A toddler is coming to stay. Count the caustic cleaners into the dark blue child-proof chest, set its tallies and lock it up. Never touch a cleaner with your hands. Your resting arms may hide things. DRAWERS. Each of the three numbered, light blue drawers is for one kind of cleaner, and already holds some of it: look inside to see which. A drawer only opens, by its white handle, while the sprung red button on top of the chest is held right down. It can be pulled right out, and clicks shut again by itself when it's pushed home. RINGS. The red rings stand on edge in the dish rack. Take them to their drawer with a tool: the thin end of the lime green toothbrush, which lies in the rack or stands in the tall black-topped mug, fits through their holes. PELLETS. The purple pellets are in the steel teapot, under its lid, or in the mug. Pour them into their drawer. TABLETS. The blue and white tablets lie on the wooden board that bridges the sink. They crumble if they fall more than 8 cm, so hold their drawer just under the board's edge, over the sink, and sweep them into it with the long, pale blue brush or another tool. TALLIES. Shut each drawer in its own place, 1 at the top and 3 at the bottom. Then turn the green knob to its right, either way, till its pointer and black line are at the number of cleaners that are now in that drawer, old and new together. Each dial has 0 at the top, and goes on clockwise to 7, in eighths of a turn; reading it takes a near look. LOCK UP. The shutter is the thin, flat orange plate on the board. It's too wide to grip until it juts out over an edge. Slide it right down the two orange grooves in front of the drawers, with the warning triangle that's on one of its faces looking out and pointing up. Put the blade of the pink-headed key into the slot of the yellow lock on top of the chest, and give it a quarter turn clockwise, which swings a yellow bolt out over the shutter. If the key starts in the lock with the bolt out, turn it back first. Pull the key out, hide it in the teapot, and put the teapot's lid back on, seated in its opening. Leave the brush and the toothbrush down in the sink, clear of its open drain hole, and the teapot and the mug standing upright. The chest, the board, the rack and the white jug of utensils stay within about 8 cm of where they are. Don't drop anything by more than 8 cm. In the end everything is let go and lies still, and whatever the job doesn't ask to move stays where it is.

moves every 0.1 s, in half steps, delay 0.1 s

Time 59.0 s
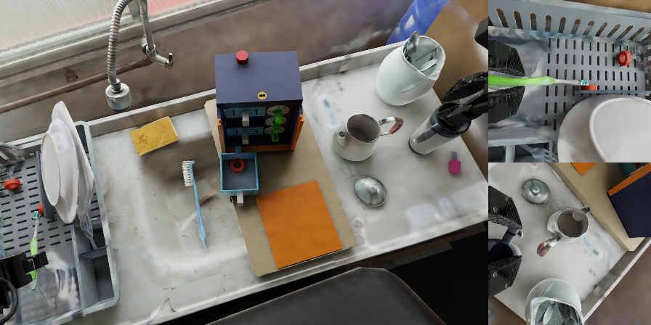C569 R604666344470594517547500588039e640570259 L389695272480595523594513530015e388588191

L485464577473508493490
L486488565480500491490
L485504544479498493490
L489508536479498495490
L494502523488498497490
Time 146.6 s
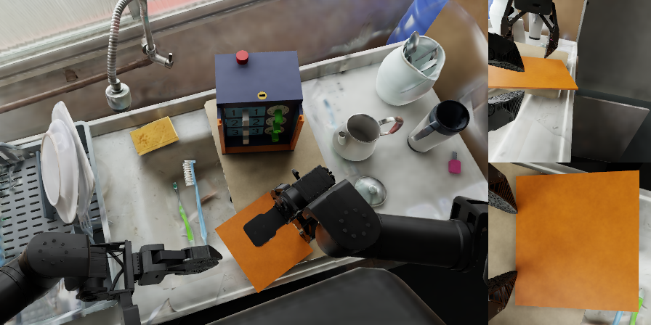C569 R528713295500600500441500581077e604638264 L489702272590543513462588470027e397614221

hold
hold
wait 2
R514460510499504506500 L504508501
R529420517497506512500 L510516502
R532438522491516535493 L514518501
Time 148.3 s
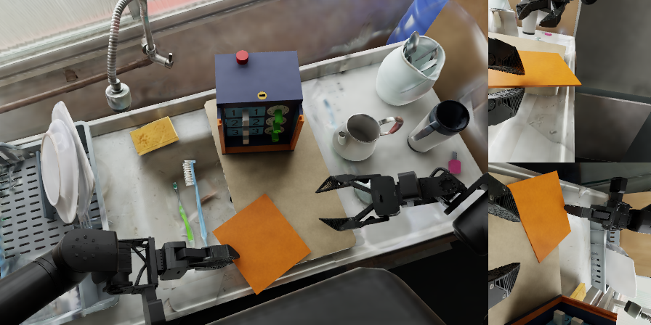C569 R541696299407538499496494600057e628626236 L499709273590543511461588472016e403620226

R522498510480532563494 L501504496498500500488
R508504508489520536500 L499504496498500501488
R495508505496506509500 L499504498500500502488
R496496507 L499504498
L499504498
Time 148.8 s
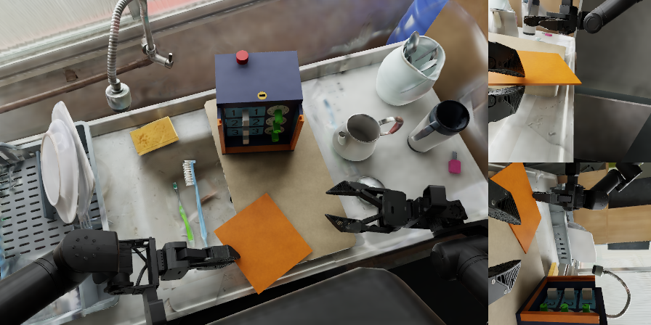C569 R545696301401506512513506599050e614639232 L499709273590543511462588471013e403620226

L499504498
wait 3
L507474504
L517448508
L523426514
L526418521
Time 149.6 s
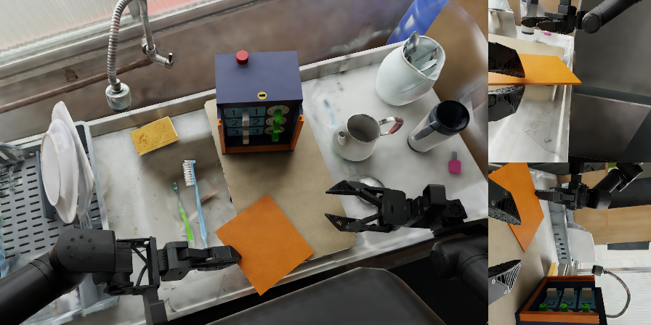C569 R545696301401506512513506599050e614639232 L500705273589545511460587470011e401618225

L529410526497500505491
L532404529488500514492
L538386536479498526493
L538382538470496536495
L527392542467486527500
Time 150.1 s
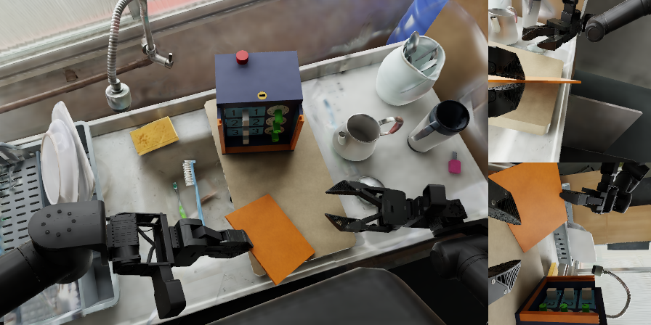C569 R545696301401506512513506599050e614639232 L506685278579561504446572456004e397610227

L516412543465476516500
L498438541462466511500
L495444544464462505500
L490450541462460505497
L489450543462458505497
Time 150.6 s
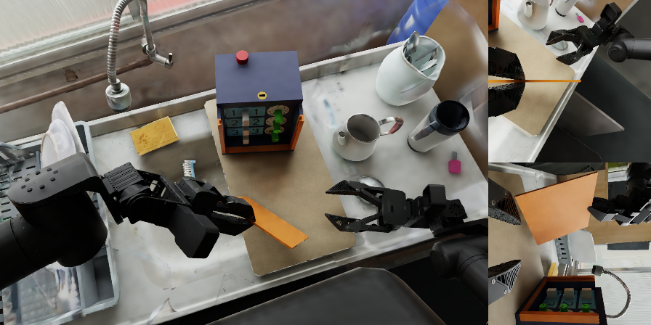C569 R545696301401506512512506599050e614639232 L505670287568573498455539419004e397603234

L491450543462458505497
L491450543462458505497
L489450545464460505497
L486452548463460507497
L496466534481476503497
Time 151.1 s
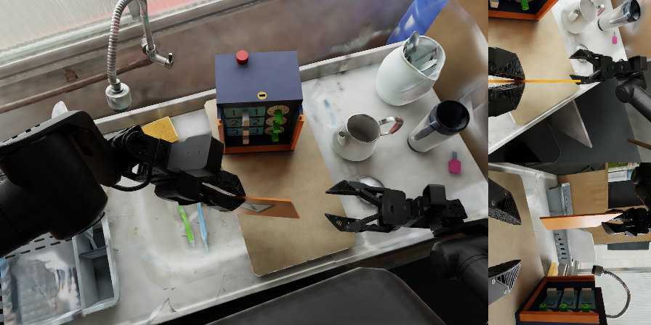C569 R545696301401506512512506599050e614639232 L501661295564576493491499400004e400598240

L505478520500494500497
L505490505
L505490503
L505490503
L505490503
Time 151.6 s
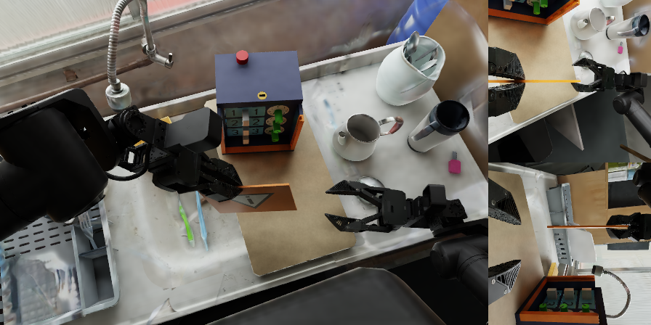C569 R545696301401506512512506599050e614639232 L500659298564577494497494400004e401596243

L505492503
L504494501
hold
hold
hold
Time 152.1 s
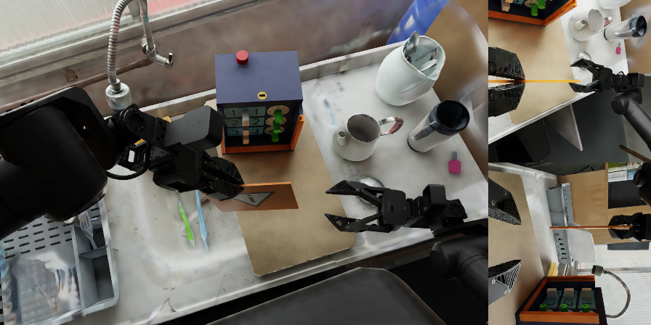C569 R545696301401506512512506599050e614639232 L501658299564576494497495400004e401597243

hold
R506482500475500510500 L508506502486484480497
R512464501451500523500 L514510501472468462497
R516458496444498525494 L508524500465460458497
R514460495442498525494 L511522499467462459497
R514458495443498523492 L511522499467462457497
R516458496443500523495 L511524499466462456497
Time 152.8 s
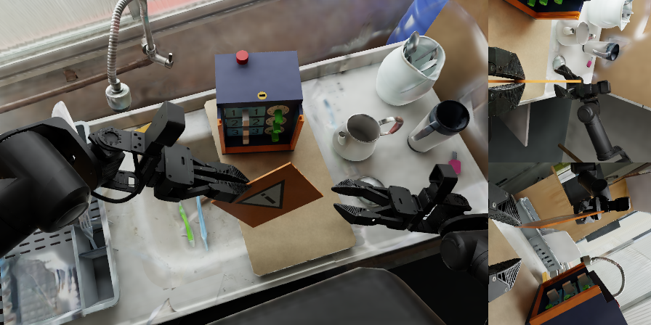C569 R547686302401490514506552585045e620634232 L505659299587550501519469407004e399607234

R517460496443500523494 L511526497463462458497
R517462496442498525495 L513526497465464458497
R517460498442500525494 L511526497467464457497
R516460500445500523495 L512526495466462456497
R509480496468498513500 L512528493463462458497
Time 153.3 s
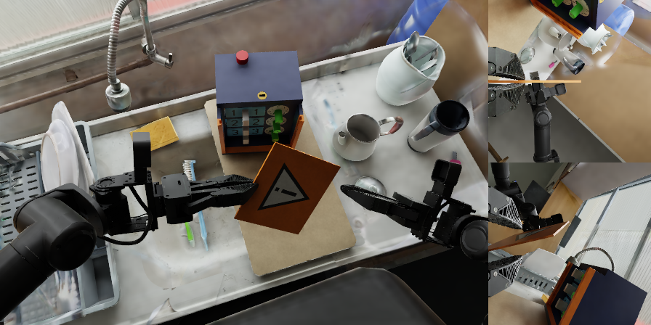C569 R551674302406476523489588546037e627627232 L509662301596515523527434430004e401620221

R505498497494500500500 L512526493466464456497
L514524493466464456497
L516526492466464456497
L513518491480480474497
L507512489493496494497
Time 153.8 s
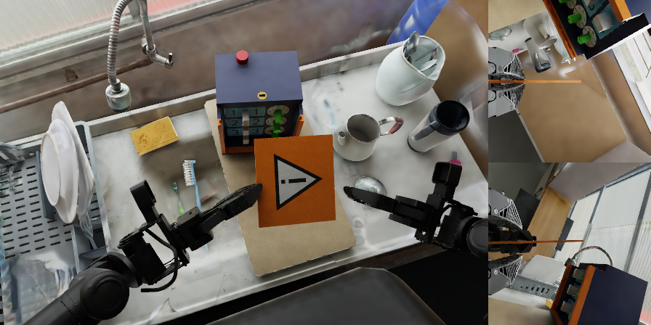C569 R552672302406475525486591539035e629624232 L512666301585491552515409460004e407631209

hold
hold
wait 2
R469492509500498502495
R438484516500498502495
R443478515499500504488
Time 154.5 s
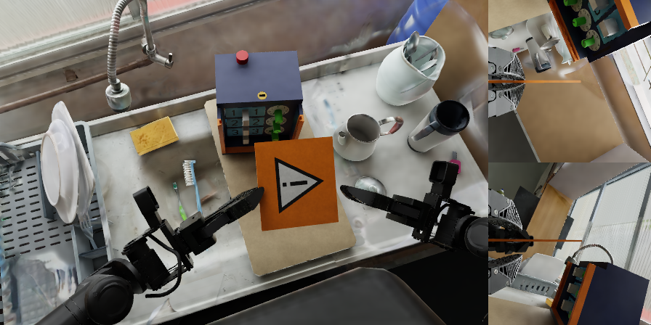C569 R548672303406476525487591538033e629625232 L512667301584491553514409462004e408632207

R463484509499500504490
R483494504500500502471
R491496502501500502475
R496498499500500500485
hold
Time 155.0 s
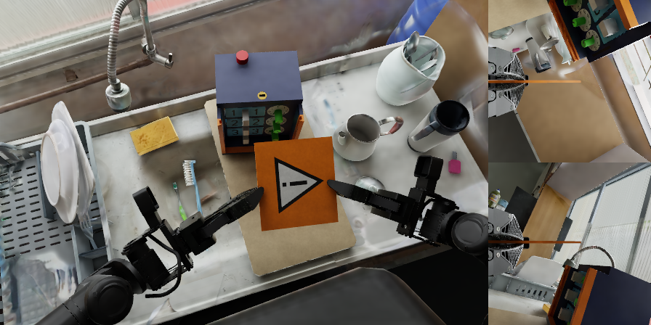C569 R542670305407474525485591538004e627627232 L512667301584491553515409462004e407632207

hold
hold
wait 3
L502502499498500500517
L500502498498500500517
L463506485506502510526
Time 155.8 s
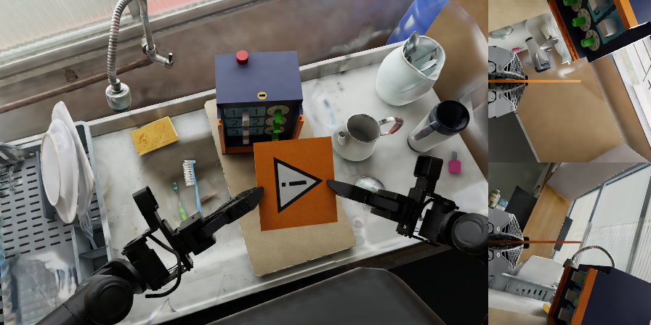C569 R542670305407475525485591538004e627626233 L512666301584491553514409462010e407631207

L423510470512504519518
R487474519515486481497 L413512487520506536517
R472448536530472462497 L426504506527508548510
R470422554539466458497 L428498517531508551511
R469424550537466458497 L428498515529508548508
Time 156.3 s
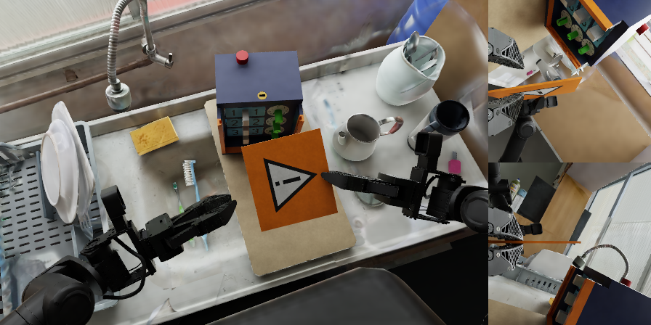C569 R538665308401490511496588547004e631620240 L496669296588507547535423447037e398620204

R469426550538468456497 L428498515529508548510
R469424550540468456497 L428498515531508551507
R467424550541468459497 L428498515531508551510
R465424551543468459497 L429498513529508548508
R461422550545470460497 L429498513529508548511
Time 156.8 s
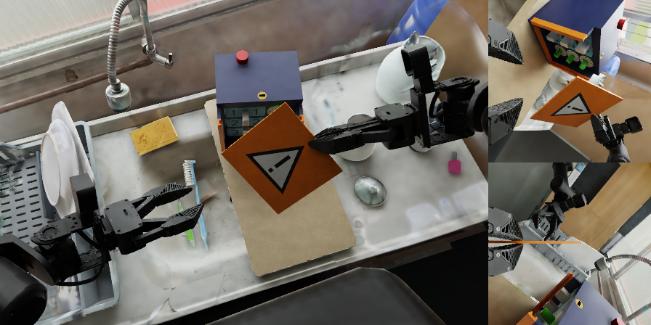C569 R530651318407532484511568573004e633606263 L479671298582535545557462427050e391607201

R457416549547472462497 L429498513531508551508
R450418543548472465497 L456494510517504529505
R447422538548470465497 L486492507505502505500
R447424532548470465497 L497498503
R448426528548470465497 L495498505
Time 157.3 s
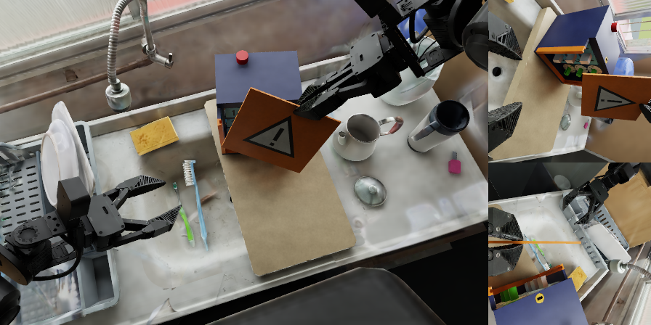C569 R523638328432571483509531595004e620599285 L469671300574548548559489420059e389600198

R452436529543472467497 L495498505
R455444530541476469497 L495498503
R469470540525486482497 L497498503
R480490549512492493497
R496502534e492480506
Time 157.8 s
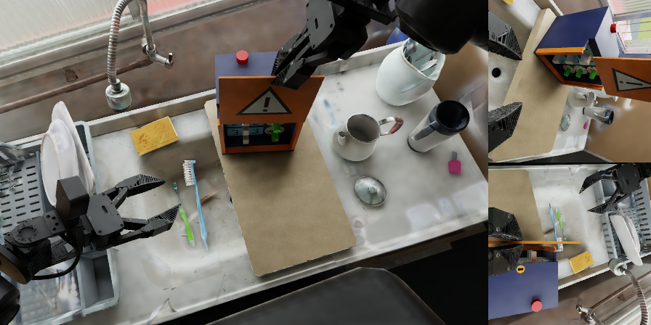C569 R514628336454589497495501600004e606585299 L468671300574548548559490420059e389601198

R496498509e500486502
R499492504
R501496504
R501496504
R499496504
hold
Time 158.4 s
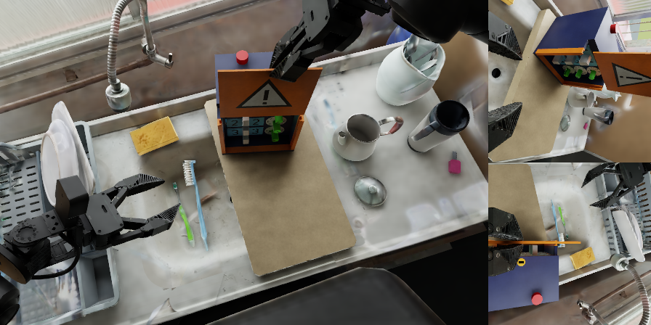C569 R513628339455589497494500600004e605583300 L468671300574548548559490420059e389601198

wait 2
R500510500500500506497
R500522498500500510497
R507528496
R505524497
R500516498
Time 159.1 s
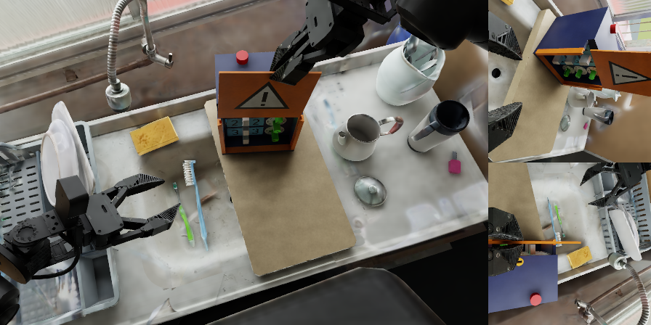C569 R513631339451587497494500600004e607586298 L468671300574548548559490420059e389601198

R500516498
R504512499
R509508498
R506506500
R500508500500500498497
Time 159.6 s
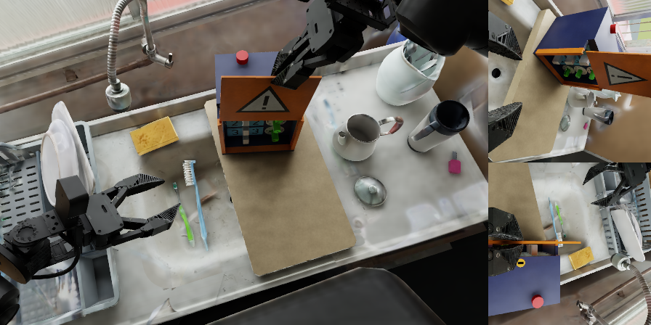C569 R514634339451587497494500600004e608587298 L468671300574548548559490420059e389601198

R492516500500500492497e485490511
R486524499501500488497e473488518
R490514500502500492497
R496504499
hold
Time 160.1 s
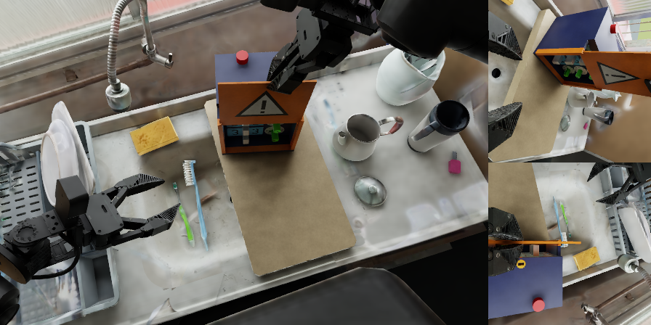C569 R513637339456590498494500600004e605586300 L468671300574548548559490420059e389601198

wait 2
R494520500499500496497
R487542501500500492497
R490566500500500494497
R496580501
R502590500
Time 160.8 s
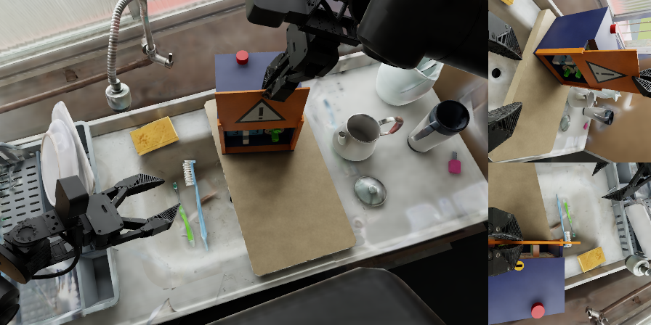C569 R511646339459591498494500600004e602589300 L468671300574548548559490420059e389600198

R502590500
R504592499
R502590500
R502574500
R502560500
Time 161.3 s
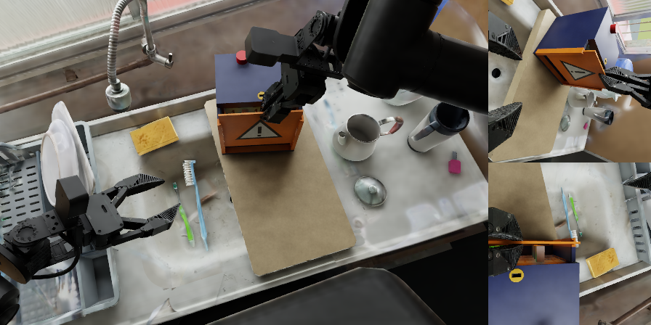C569 R511667339459591497494500600004e603599298 L468671300574548548559490420059e389600198

R502532500
R502514500
hold
hold
R501502502500500500514
R501500502500500500509
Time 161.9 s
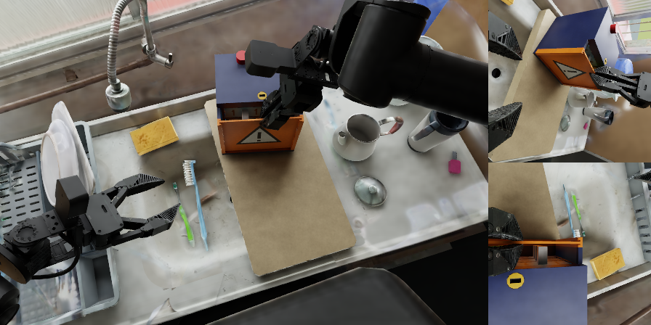C569 R511672339459591497494500600004e603601297 L468671300574548548559490420059e389600198

R502464499500500498506
R503426495
R541438475506510524514
R590478454511524548514
R637524439505532547523
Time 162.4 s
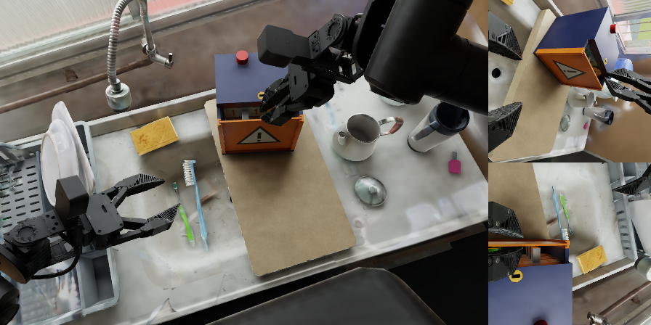C569 R513660336447584503499495600017e612597292 L468671300574548548559490420059e389600198

R600532453499520520517e608452382
R587538456497516514511
R552512464501514521500
R590536463500520516510
R569526470501516513509
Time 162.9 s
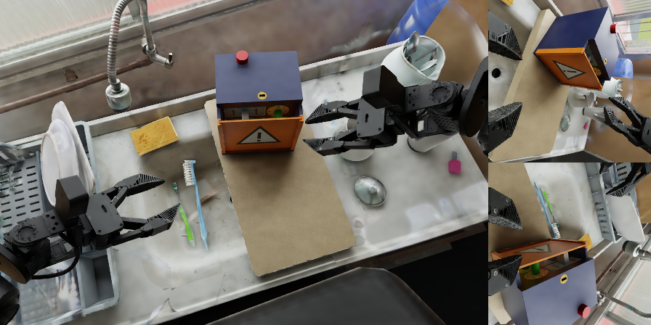C569 R532661328427565519518492598038e638583265 L468671300574548548559490420059e389600198

R594544464499522514507
R564524477502518515500
R594552472500526508500
R606548481510536517500
R629576477507542514500
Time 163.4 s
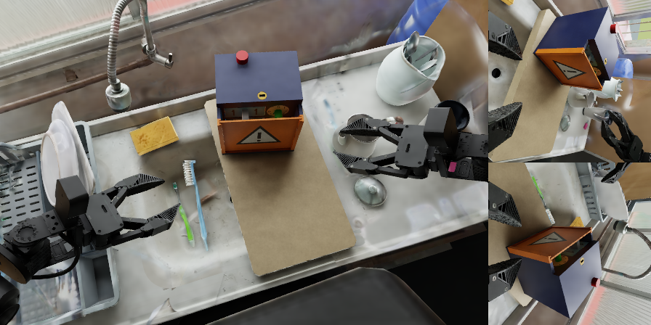C569 R550666324423550539539490591045e640572259 L468671300574548548559490420059e389600198

R625580479505542512500
R618576482507542512500
R615574483507544514500
R612576482505544512500
R609574484505544512500
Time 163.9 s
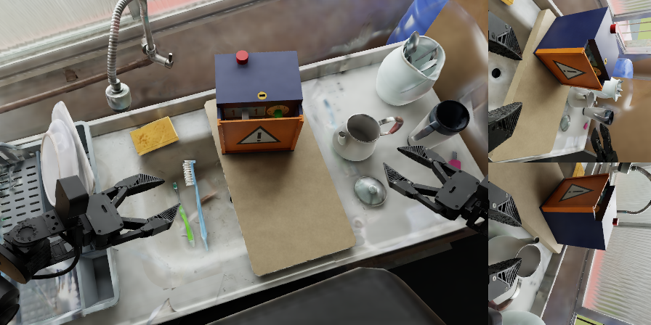C569 R582682323440535572574489567045e641587256 L468671300574548548559490420059e389600198

R606568489503546511500
R603568493502548509500
R600562496500548508500
R599560498498550508500
R597554501496552507500
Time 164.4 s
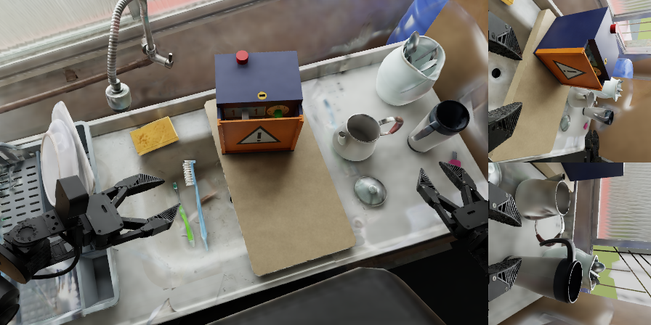C569 R612697324475528593596494527045e637608250 L468671300574548548559490420059e389600198

R594550505494552507500e488538464
R595548509494552507500e488532466
R600548504494554507500
R551530500497530505500
R508508500501506502500
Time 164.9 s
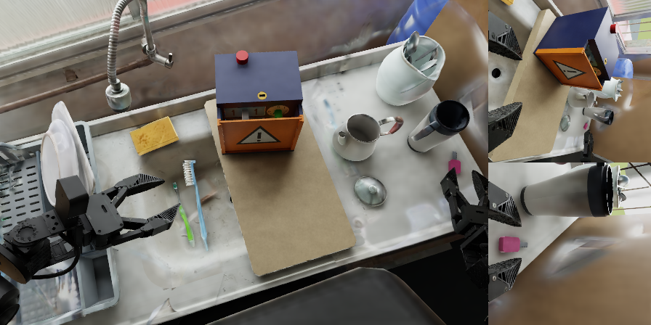C569 R637709326518532593598499482045e633617243 L468671300574548548559490420059e389600198

hold
hold
hold
hold
R502528523
R507556547
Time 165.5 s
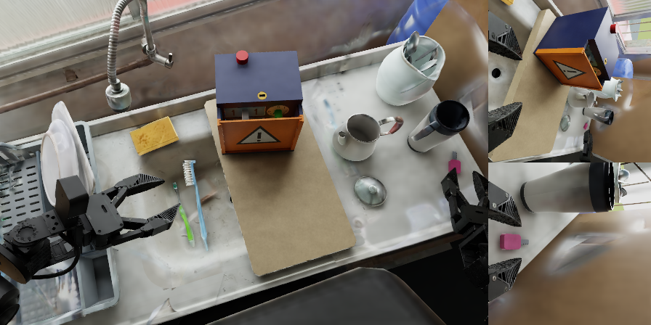C569 R638710327518531593598500481045e632619243 L468671300574548548559490420059e389600198

R502544542
R500524525
R501514511500502500466
R499506506500502500466
R500502502500500500475
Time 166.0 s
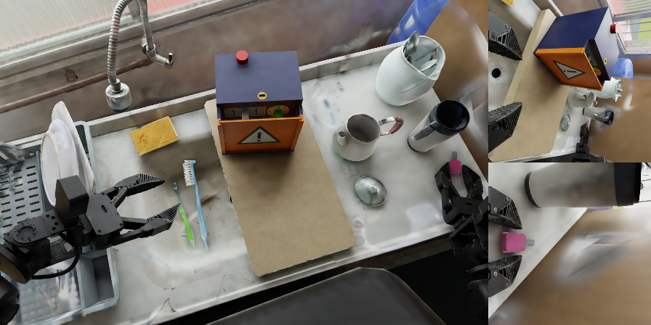C569 R638718333519531593598500480032e626627243 L468671300574548548559490420059e389600198

R500504500498500500487
R500504498498500500487
R500502498498500500487
hold
hold
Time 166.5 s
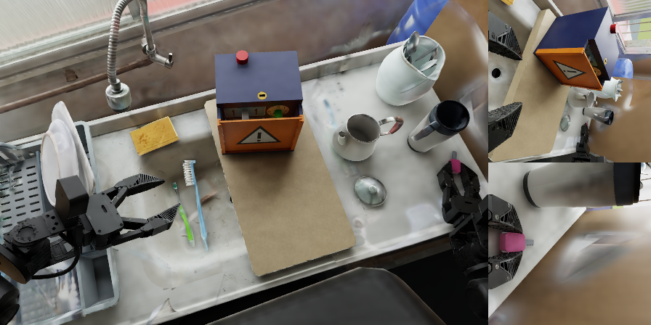C569 R638718334519531593598500480026e627626243 L468671300574548548559490420059e389600198

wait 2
R482462483501490504490
R462422470500482506490
R427432461503458513490
R391462458505436522490
R383480448504432524490
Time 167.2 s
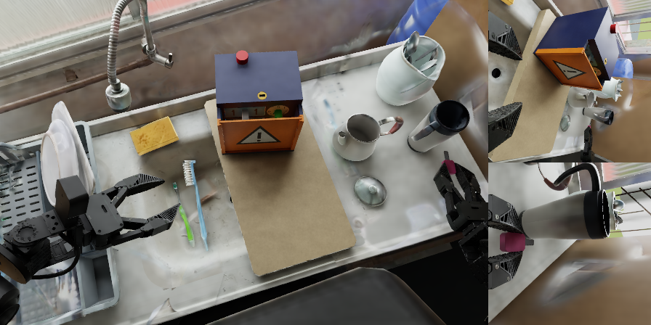C569 R624707328493531595599509505026e633617243 L468671300574548548559490420059e389600198

R385476455507434520490e500504475
R389468466509434515490e499504485
R394464471510436511490
R397454485514434503490
R396444497517432498490
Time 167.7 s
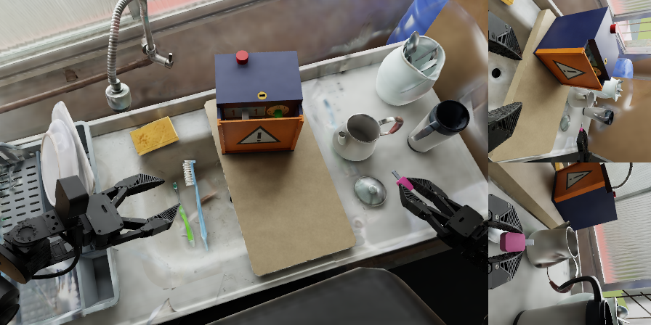C569 R592702315432522570574522564026e634617242 L468671300574548548559490420059e389600198

R403432511521432491490
R403426515524432487490
R404418521526432486490
R402416523529432484490
R406414528531434485490
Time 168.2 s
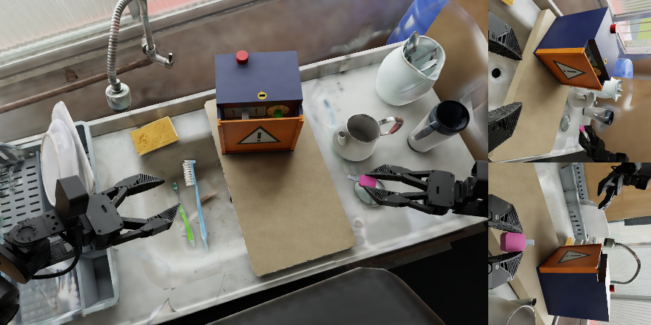C569 R565688312405524518520505598026e634610255 L468671300574548548559490420059e389600198

R410416531529438484490
R413420536532444481490e487486542
R416420539536446480490e481494543
R421424542539450477490
R425428545542452473490
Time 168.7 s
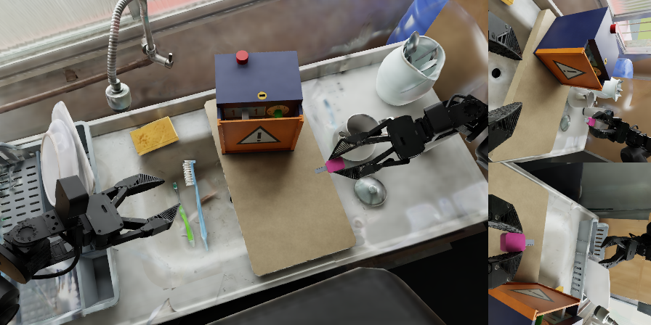C569 R544674316415546474464485592026e631605267 L468671300574548548559490420059e389600198

R429428552548456473490
R433432555551460469490
R440436559556462466490
R443438562560464465490
R450444562560470465490
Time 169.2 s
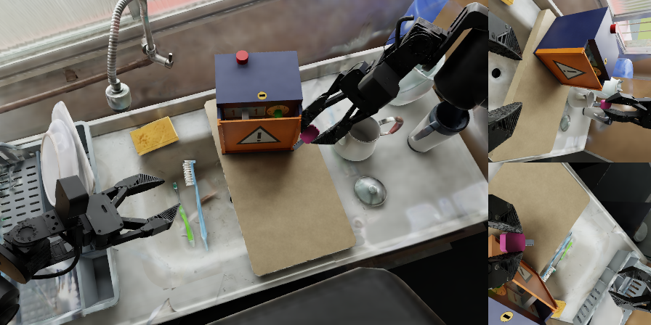C569 R531662328448582475426471561026e622604281 L468671300574548548559490420059e389600198

R452446560560472465490
R456450559561472464490e440498549
R455450557561472464490e437496548
R451460550553470468490
R452468546548466471490
